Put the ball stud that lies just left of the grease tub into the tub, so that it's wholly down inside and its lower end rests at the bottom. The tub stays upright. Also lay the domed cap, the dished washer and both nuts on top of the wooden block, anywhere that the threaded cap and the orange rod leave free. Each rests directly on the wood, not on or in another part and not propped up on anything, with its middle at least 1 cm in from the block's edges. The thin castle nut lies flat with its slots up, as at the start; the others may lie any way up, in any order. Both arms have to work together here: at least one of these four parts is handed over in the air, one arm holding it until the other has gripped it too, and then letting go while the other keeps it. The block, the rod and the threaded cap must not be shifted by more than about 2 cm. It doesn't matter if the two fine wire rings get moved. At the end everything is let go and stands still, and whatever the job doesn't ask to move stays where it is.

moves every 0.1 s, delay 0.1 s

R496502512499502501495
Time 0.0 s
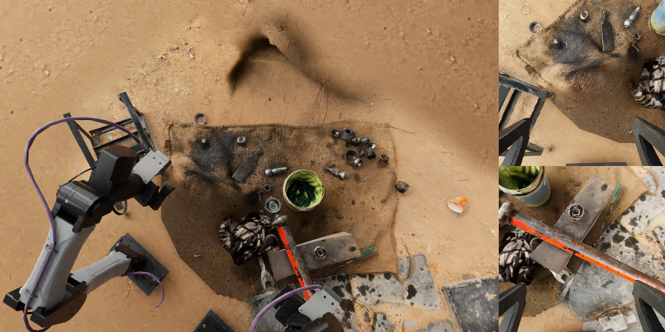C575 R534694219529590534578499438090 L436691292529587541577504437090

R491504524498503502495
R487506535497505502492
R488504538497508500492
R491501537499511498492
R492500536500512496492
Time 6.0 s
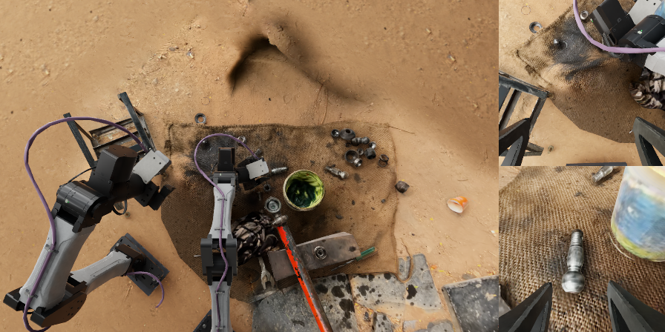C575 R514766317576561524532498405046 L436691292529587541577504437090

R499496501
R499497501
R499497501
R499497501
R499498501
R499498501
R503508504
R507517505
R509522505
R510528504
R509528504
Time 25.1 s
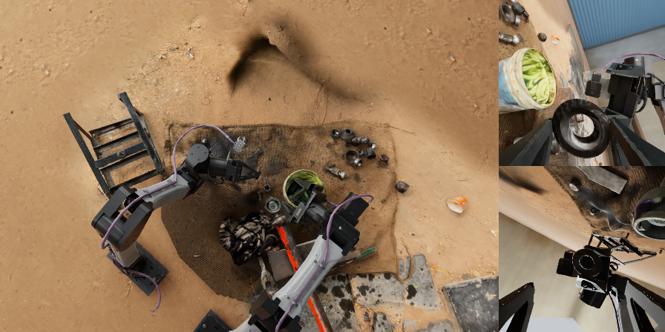C575 R527710291438544565453545424077 L504718300599507486503404472049

R489470493506502511500 L520464484507511489500
R491472494506501509500 L516468487507509491500
R492472495506501508500 L514470490507507492500
R492473495505501507500 L512471492507505493500
R491475494504501507500 L513471493507504493500
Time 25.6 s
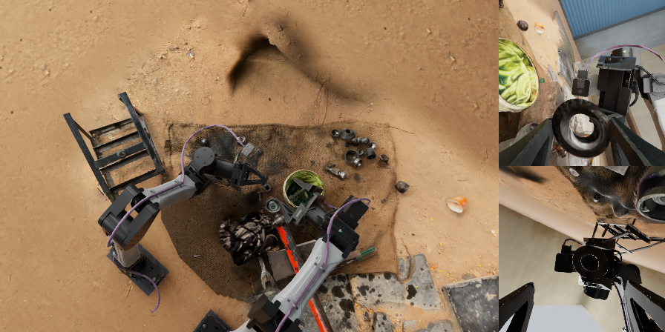C575 R526708291436537567447542426077 L509715296597503477496404471048

R492474493505501506500 L512473493506503493500
R492474493505501506500 L512474494506502494500
R492474494505501505500 L511475496506502494500
R493475494505501505500 L512475497506502494500
R493476494505501504500 L511476498505501494500
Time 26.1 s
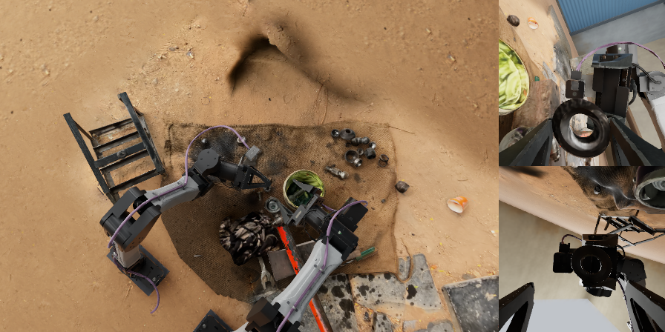C575 R525706290434533568444538427077 L512713293596501473493405470048

R494477495504500503500 L508478500505500495500
R494478495504500502500 L506479501505500495500
R494478496504500502500 L505479502505500495500
R494479496504500502500 L505479502505500495500
R495481496504500501500 L505479502505500495500
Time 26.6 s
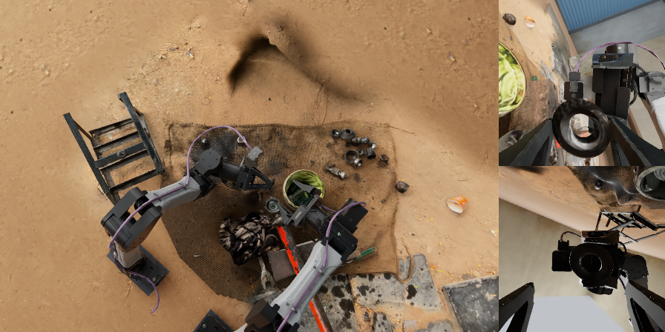C575 R525704289434531569442538428077 L513712292596501472492405470048

R497487497 L505482501504500495500
R499496498 L503487500503500497500
R500503500 L501492500
R501505500 L500495501
R501503501 L500496501
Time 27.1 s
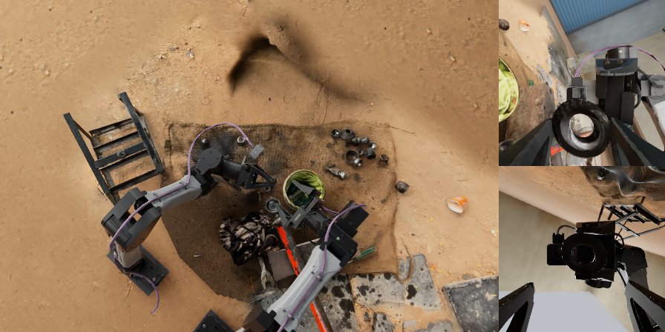C575 R523700288434528569442539429077 L514708293596499472489406467048

R501502501 L500496501
R501502501 L500496500
R501502501 L499497500
R501502501 L499497500
R501502501 L499497500
R500502501 L499497500
R500502501 L499498500
R501502501 L499498500
R500502500 L499498500
R500502500 L499498500
L499498499
R500502500 L500498499
R500502500
R500502500
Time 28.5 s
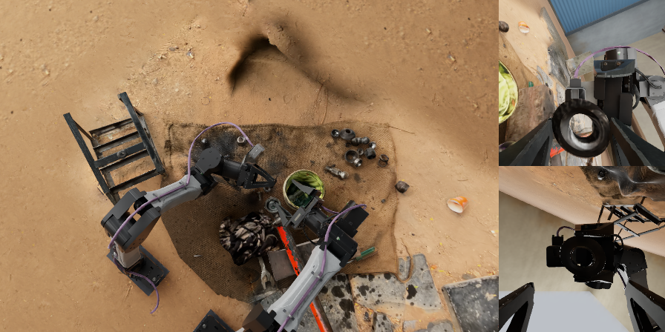C575 R523700288434528570442539429077 L514707293596498472489407466048

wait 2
R493505507
R488508512
R486508513
R484499514
R486490513504500497500
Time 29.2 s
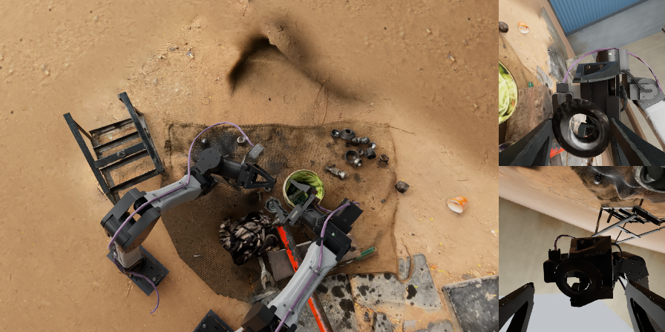C575 R521707291433528569440534427077 L514707293596498472489407466048

R488486510504500496500
R490486508504500496500
R491488506503500496500
R490490505503500497500
R490490505502500497500
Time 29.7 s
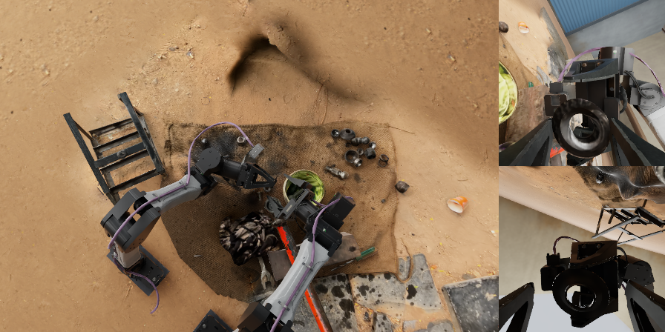C575 R518707295433528569440536428077 L514707293596498472489407466048

R489490506503500497500
R490488505503500497500
R492488503503500497500
R495486501503500497500
R496486500503500497500
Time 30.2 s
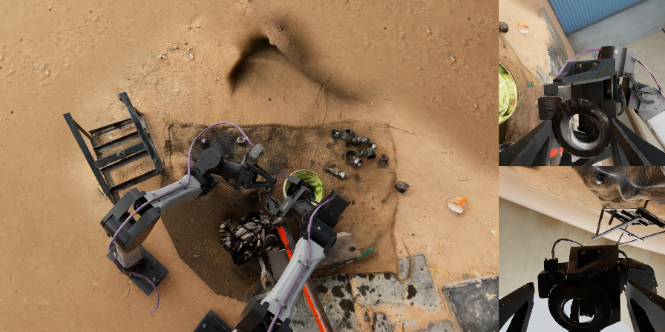C575 R517708296434528569440536428077 L514707293596498472489407466048

R495486499503500497500
R495486499503500497495
R495487499503499498495
R496492500502499499492
R498499501500500500492
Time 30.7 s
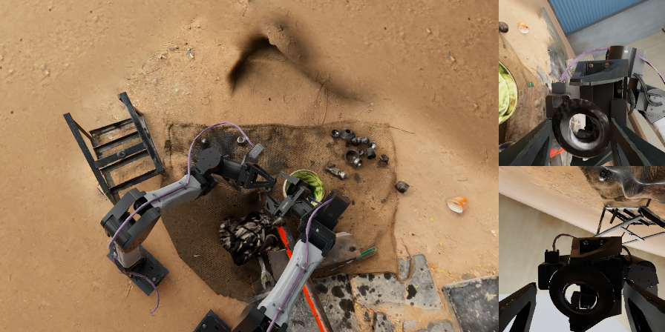C575 R516704296434528570441539429070 L514707293596498472489407466048

R500501501500500500492
R500501500500500500492
R501501500500500500492
R501501500500500500492
R500501500500500500492
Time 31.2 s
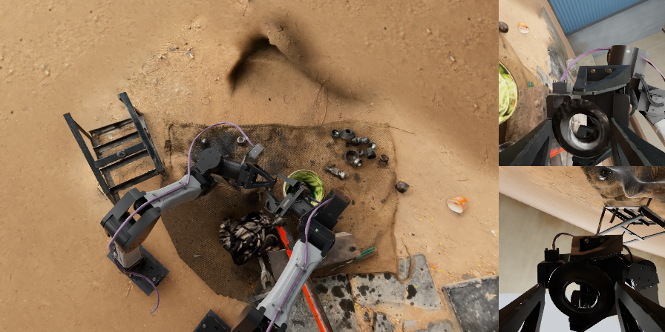C575 R515704296434528570441539429057 L514707293596498473489407466048

R500501500500500500492
R501501500500500500492
R501501500500500500495
R501501500500500500495
R501501500500500500506
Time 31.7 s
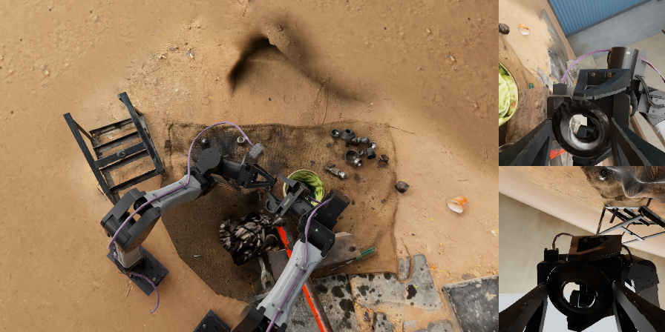C575 R515704296434528570441539429053 L515707293596498473489407466048

hold
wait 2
L499500500500500500516
L499500499500500500516
L499500499500500500510
L500501500
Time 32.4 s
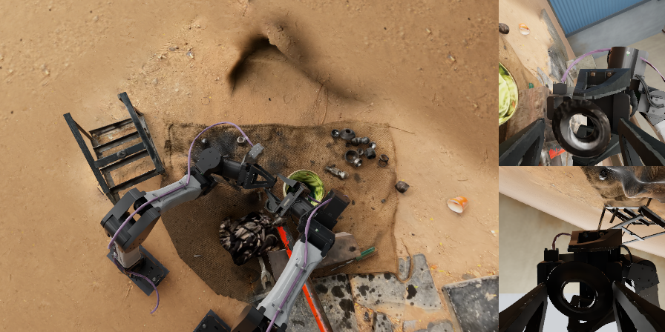C575 R515704296434528570441539429053 L515707293596498473489407466063

L500501500
L499500500
R508500493 L493500504
R516500486 L487500508
R524499480499501494500 L480503514502499503500
R530502477499502489500 L474506521503498507500
R530508475497502483500 L474512524505497512500
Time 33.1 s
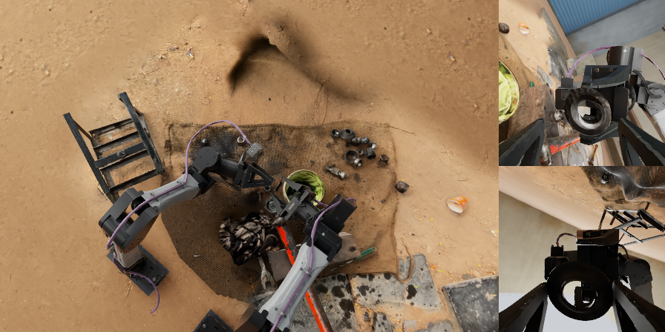C575 R522701292437531572443545431053 L510707296596500473490407463063

R528513475495502479500 L476519524507497516500
R528514475494502476500 L481525523507497519500
R530513474493501474500 L482530523508497520500
R531510474493501472500 L482536521507497522500
R533507474494500471500 L482540521507496523500
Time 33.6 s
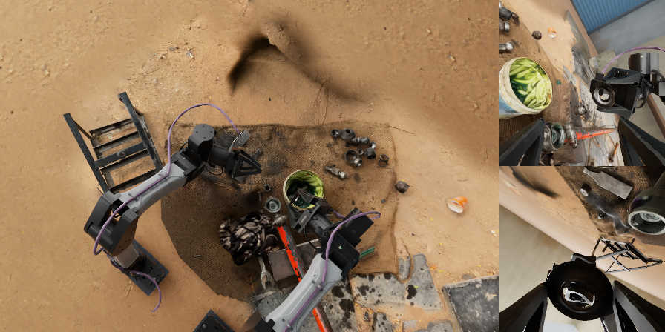C575 R532706284449548571454555430053 L504709305596518479505412453063

R532508473493499471500 L483542522507496523500
R532504473493499471500 L483547523506495524500
R533502473492498470500 L484554524505495525500
R534500473492498470500 L484557524504494525500
R535500473491497470500 L485555523505494525500
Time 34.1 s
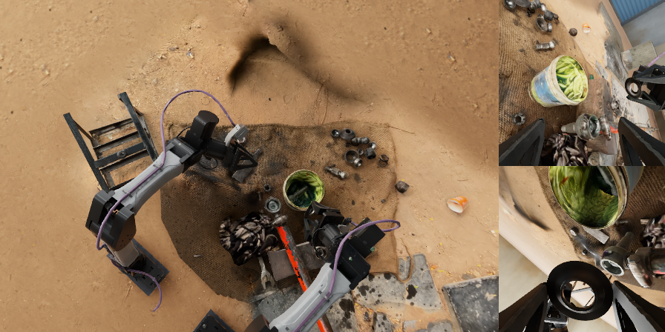C575 R543712276467568565473560424053 L499716313591541488527423441063

R536501473490497471500 L485551524506494524500
R537501473488496471500 L485548525506494524500
R537501473487496471500 L485548526507494524500
R537501472486495472500 L484549526506494524500
R538503471485495473500 L484549525506494524500
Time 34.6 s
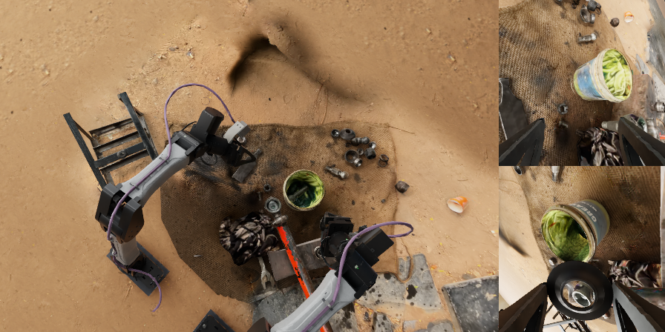C575 R556717267491585553498553415053 L496728322577564501549442435063

R539502472484495474500 L484548524506494524500
R540503472483495475500 L484548524507494524500
R540505473482495476500 L484547524507494524500
R541510472480495477500 L485546523507495524500
R541516473478495478500 L485547522507495524500
